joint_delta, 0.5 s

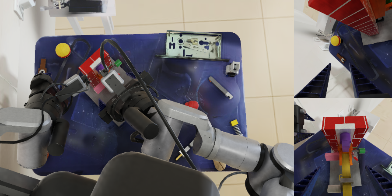R joints -54 -24 65 -114 -28 65 -58, 318 144 183, 35 62 -71, 87 -49 0, 103. L joints -16 78 -58 -145 -3 82 51, 295 316 157, 63 19 -76, -51 -63 -58, 43. Camera 138 -1 1166, 18 5 -98, 28 -96 0

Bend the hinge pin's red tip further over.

R499508504509504498501499 L496509607555680471433501
